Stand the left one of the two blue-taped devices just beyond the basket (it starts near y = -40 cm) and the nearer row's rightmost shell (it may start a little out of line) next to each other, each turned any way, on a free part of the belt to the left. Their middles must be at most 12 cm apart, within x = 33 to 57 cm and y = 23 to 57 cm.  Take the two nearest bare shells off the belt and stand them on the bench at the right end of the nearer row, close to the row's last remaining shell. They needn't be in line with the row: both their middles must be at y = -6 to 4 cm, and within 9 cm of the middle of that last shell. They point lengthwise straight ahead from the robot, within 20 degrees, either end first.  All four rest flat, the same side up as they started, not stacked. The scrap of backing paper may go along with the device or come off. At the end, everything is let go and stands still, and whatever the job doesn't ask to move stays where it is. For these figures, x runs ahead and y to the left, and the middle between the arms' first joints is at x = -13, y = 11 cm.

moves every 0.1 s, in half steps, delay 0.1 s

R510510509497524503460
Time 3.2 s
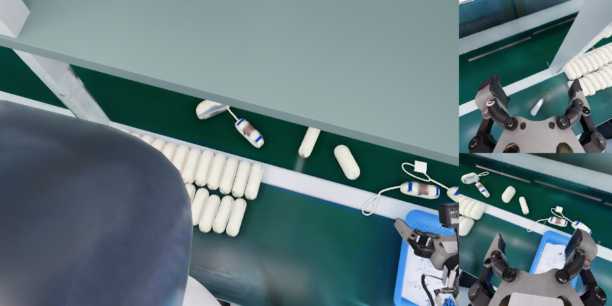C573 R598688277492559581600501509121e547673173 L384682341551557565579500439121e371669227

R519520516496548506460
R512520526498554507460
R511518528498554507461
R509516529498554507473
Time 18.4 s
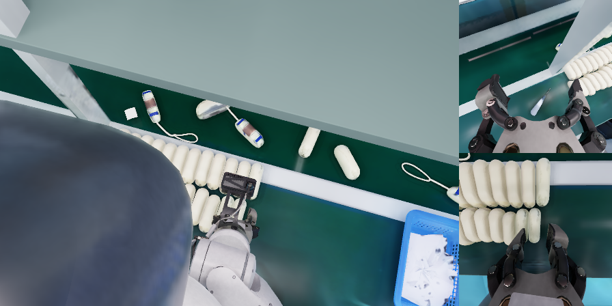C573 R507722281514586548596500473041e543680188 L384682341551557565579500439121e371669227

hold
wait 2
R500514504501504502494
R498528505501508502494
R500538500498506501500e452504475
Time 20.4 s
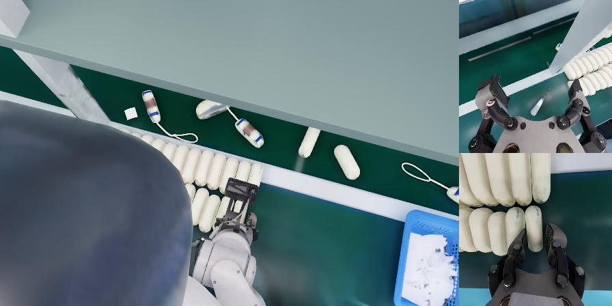C573 R508733281514587548595501470036e529679178 L384682341551557565579500439121e371669227

hold
R500500500499500498465
R500500500500500500465
R498500501498500501470
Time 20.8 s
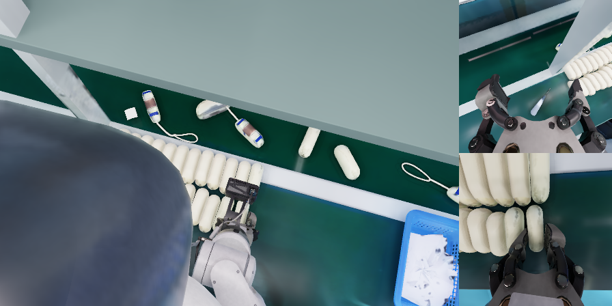C573 R508733281515587548595501470031e529679178 L384682341551557565579500439121e371669227

R500500500500500500471
R501500502500500500471
R500500500
hold
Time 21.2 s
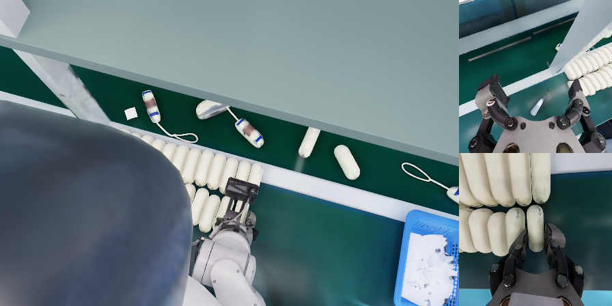C573 R508733281514587548595501470031e529679178 L384682341551557565579500439121e371669227

R500484500
R500468500
R500440504e471498492
R498422507e459498492
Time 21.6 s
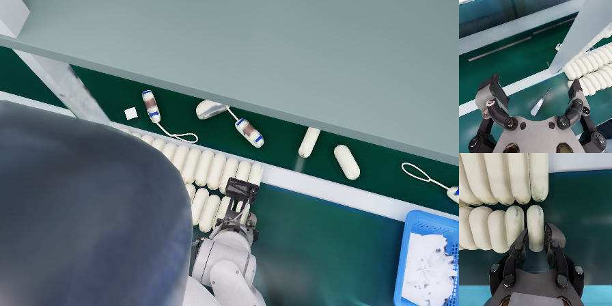C573 R508730280515587546595499470031e528680179 L384682341551557565579500439121e371669227

R474422538503492503490
R455428573503480503490
R438448609507476502490e445522598
R432478620506476500490e432514604
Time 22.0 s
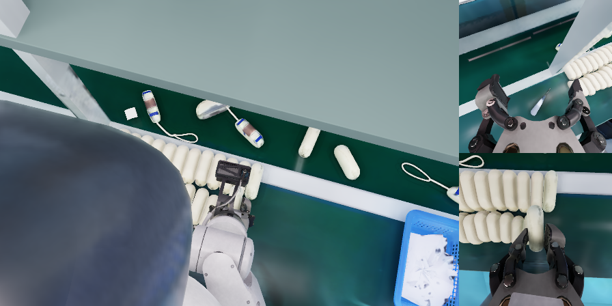C573 R503717289510587548598500480031e521682187 L384682341551557565579500439121e371669227

R424492621503476503490
R427492624503472503490
R429492625504472500490
R431492624504472499490e469478616
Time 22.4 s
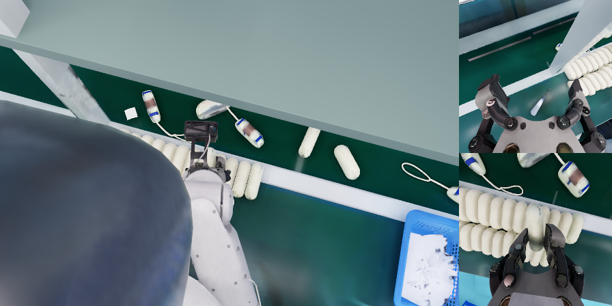C573 R488716312500586551600501499031e512683209 L384682341551557565579500439121e371669227

R431492622502472499490e474468619
R429490623503472501490
R431494624504474499490
R431496622502476499490
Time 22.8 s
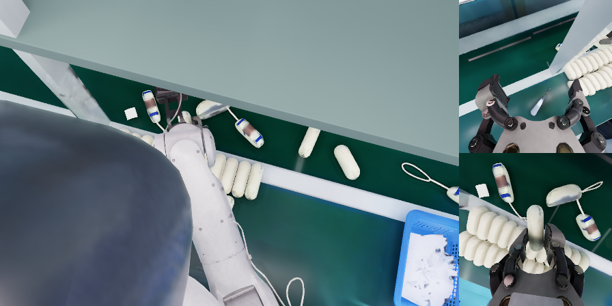C573 R474716336490586551598500520031e508677231 L384682341551557565579500439121e371669227

R442506597502478499490e499434605
R457512574502482499490e508440584
R485522544500490496490
R492522524
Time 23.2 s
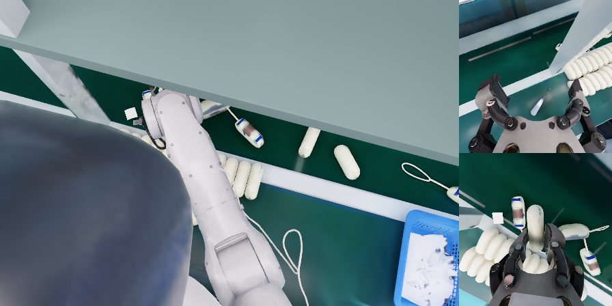C573 R463719353482585550594500533030e506665249 L384682341551557565579500439121e371669227

R492512507
R496502501
R496496501
R496496501
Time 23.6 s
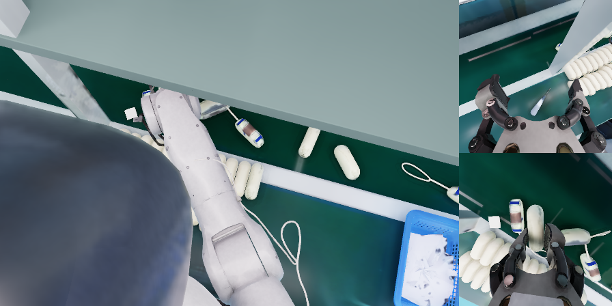C573 R462721355483585549594499534030e506663252 L384682341551557565579500439121e371669227

R498498501
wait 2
R494518502501500502490
R490536502503500503490
R495546498
R498544494
R499536496e507490512
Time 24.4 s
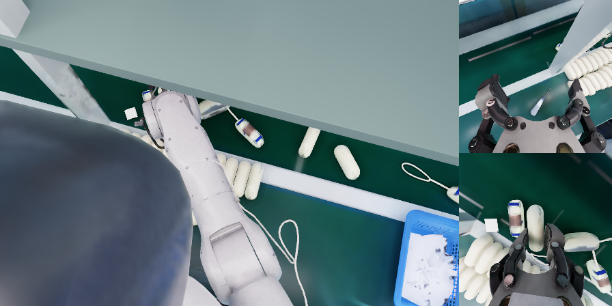C573 R461728356482584551594500534030e505662252 L384682341551557565579500439121e371669227

R500526500e508488514
R510518503
R509516501
R504510499
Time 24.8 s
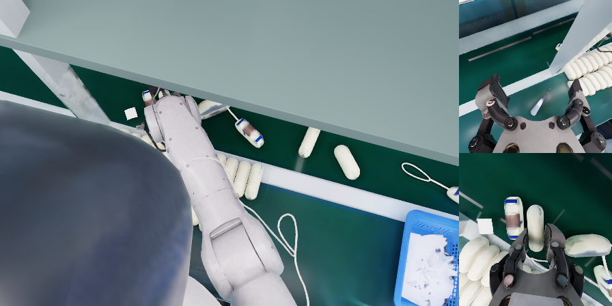C573 R461732356481584550594501534030e505661254 L384682341551557565579500439121e371669227

hold
hold
hold
R498500501500500500514
R498500501500500500510
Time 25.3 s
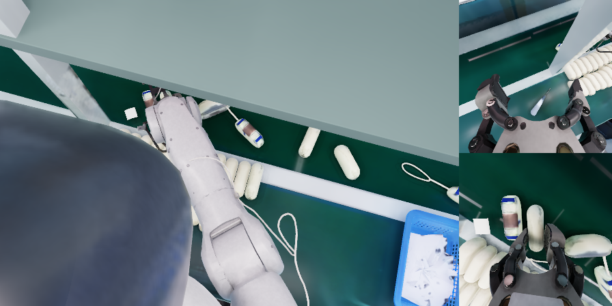C573 R461733355482584550594501534031e505661254 L384682341551557565579500439121e371669227

R500500500500500500508
hold
hold
hold
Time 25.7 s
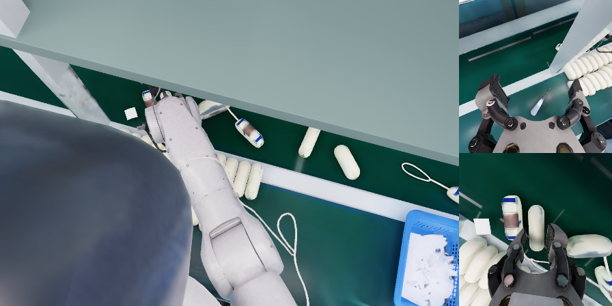C573 R461733355481584550594501534039e505661254 L384682341551557565579500439121e371669227

R500488500
R500478500
R499458503
R501448504
R536438493
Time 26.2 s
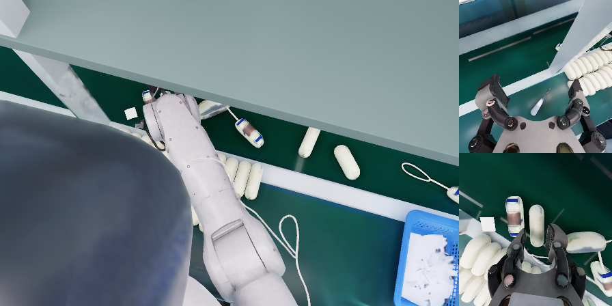C573 R461728355482585549594501534039e508662253 L384682341551557565579500439121e371669227

R570436480500500500500e580538479
R606462471e599544467
R625484468503498497500
R630500460
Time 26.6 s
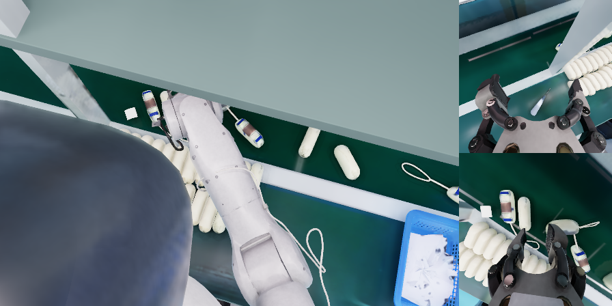C573 R475718350481585549594501535039e520668248 L384682341551557565579500439121e371669227

R632500459499500498500
R632498459
R631498461499500498500
R630498460
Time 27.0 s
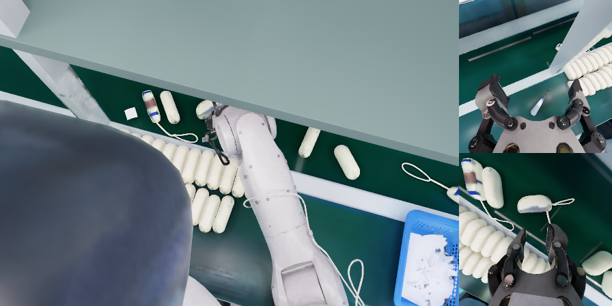C573 R499719342481586548593501536039e537674238 L384682341551557565579500439121e371669227

R632498459499500498500
R632498459
R632498459499500498500
R630496460
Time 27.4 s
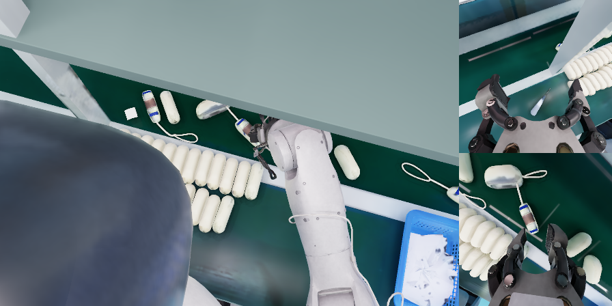C573 R523719334480586547593501537039e551674227 L384682341551557565579500439121e371669227

R631496461501500497500
R630496460
R632496459499500496500
R632498459
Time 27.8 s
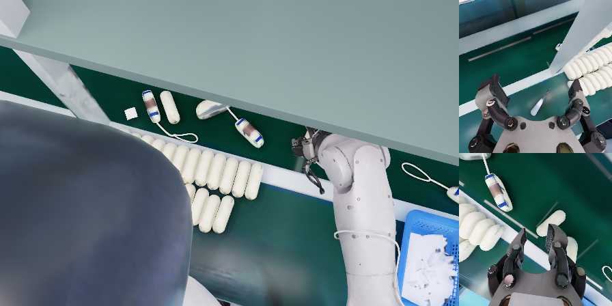C573 R548719326479586546592501539039e562671218 L384682341551557565579500439121e371669227

R634504458
R614514461
R591520470497502497500
R557524481
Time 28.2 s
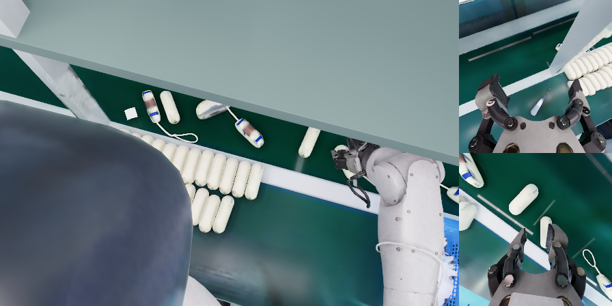C573 R569720319480587546592500540039e570666212 L384682341551557565579500439121e371669227

R536524488
R518514496
R509506496
R506502498
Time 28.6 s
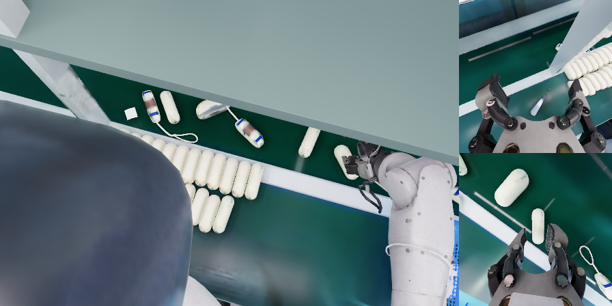C573 R575723317480587545592500539039e572665211 L384682341551557565579500439121e371669227

R506502498
R506502498
R506502498
R504500499
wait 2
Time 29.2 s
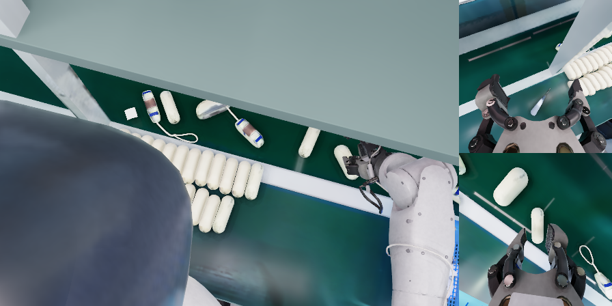C573 R576723317481587545592500539039e572665211 L384682341551557565579500439121e371669227

hold
R502512499501500502515
R503526497503500501515
R502534495501500502510
R497534497
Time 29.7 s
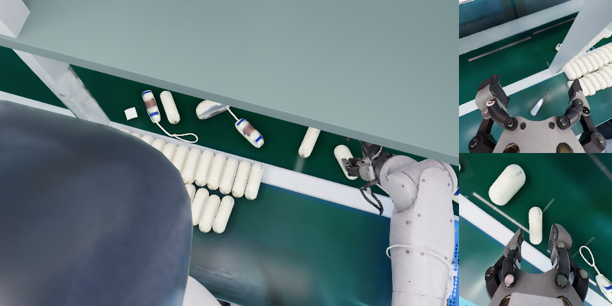C573 R577726317481586546592500539053e571665210 L384682341551557565579500439121e371669227

R494530500
R493526503
R493522503
R494518502
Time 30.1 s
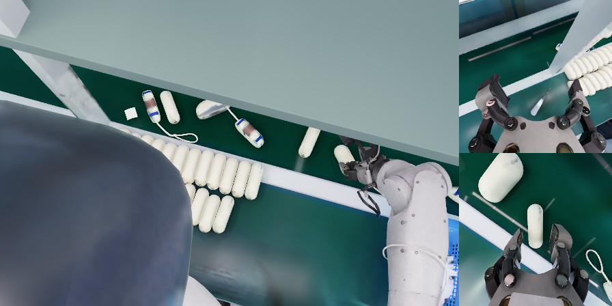C573 R577731316480587546592500539054e570666211 L384682341551557565579500439121e371669227

R493510503
R493504503
R493500503
R494500502
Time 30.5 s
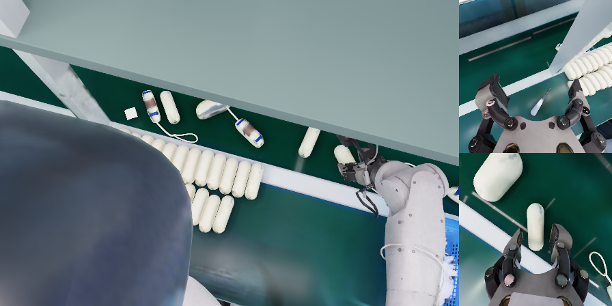C573 R577733316480587546592501539054e570667211 L384682341551557565579500439121e371669227

R494500502
R494500502
R497498503
hold
hold
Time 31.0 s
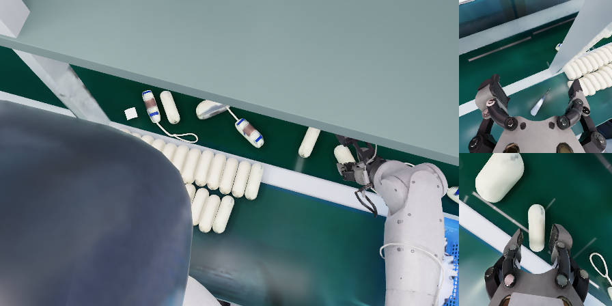C573 R576733316480586546592501539054e570667211 L384682341551557565579500439121e371669227

hold
R500500500500500500460
R500500500500500500460
R500500500500500500460
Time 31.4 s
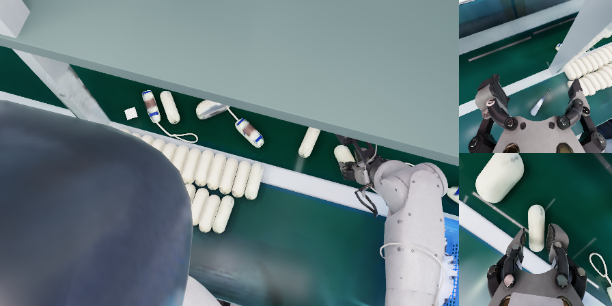C573 R576733317480586546592501539036e570667211 L384682341551557565579500439121e371669227

R500500500500500500472
R500500500500500500472
R500500500500500500472
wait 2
R500488500
R500476500
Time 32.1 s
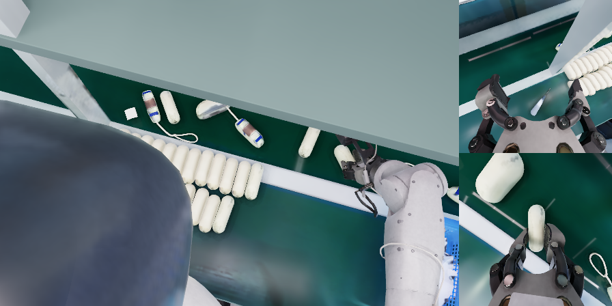C573 R576733316480587546592501539030e570667211 L384682341551557565579500439121e371669227

R503454501
R504440500
R481424490501508497490
R457414478501516497490
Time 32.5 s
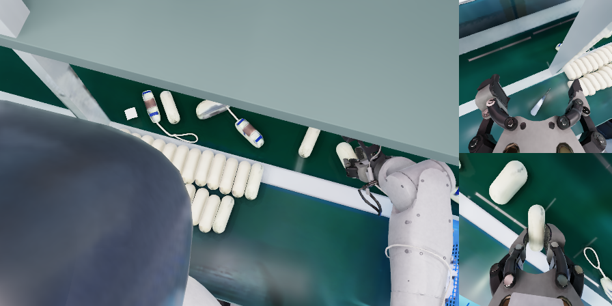C573 R576725316480587545593502537030e571666209 L384682341551557565579500439121e371669227

R417438461504520499490
R397470447503524497490
R379494434500526500490
R374496436501528502490
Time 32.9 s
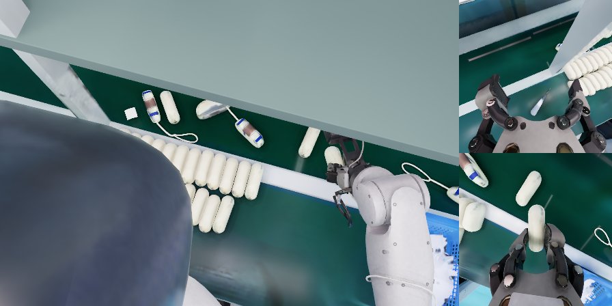C573 R561715308491587549598499519030e568668199 L384682341551557565579500439121e371669227

R371498435501528502490
R367498437501528504490
R368498439500528504490e456520474
R368496439500528504490e454520485
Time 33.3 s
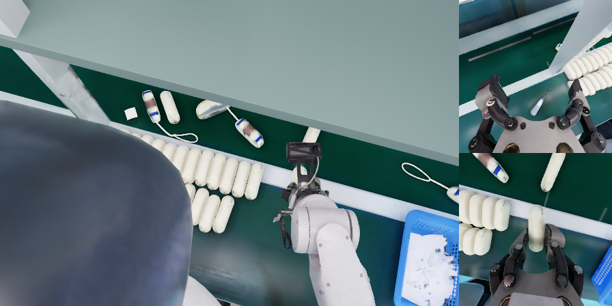C573 R539715295504587549600499494029e557674190 L384682341551557565579500439121e371669227

R372496439501524502490
R368500439501522504490
R389510450500520506490
R411520461500516506490e385518456
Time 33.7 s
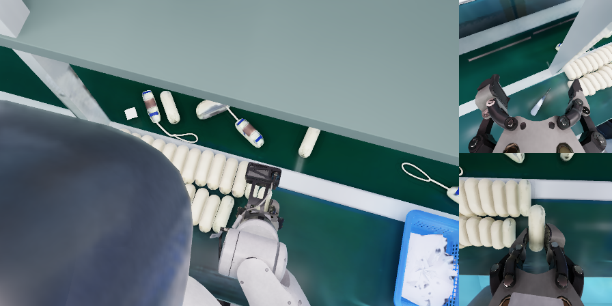C573 R517716284515586548597498474029e546678187 L384682341551557565579500439121e371669227

R450526476499510503490e398508451
R466536477495504504490
R493520492
R498510494e485498489
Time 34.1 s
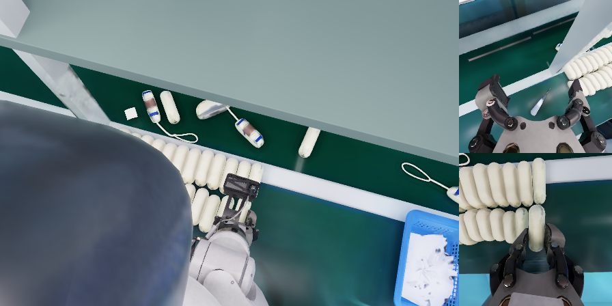C573 R507720280516586548595500469029e531680181 L384682341551557565579500439121e371669227

Re486498492
R503504497
R504502500
R504502500
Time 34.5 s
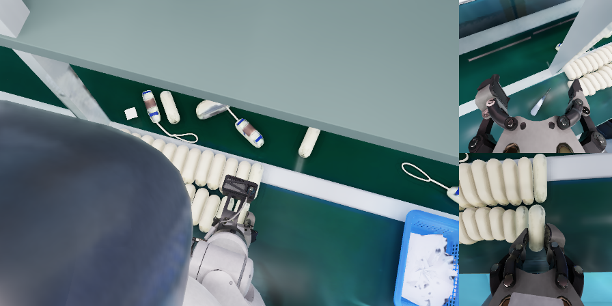C573 R507721279515587547595500469029e530680180 L384682341551557565579500439121e371669227

R504502499
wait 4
R501520504
R500540506
R503548501e463494480
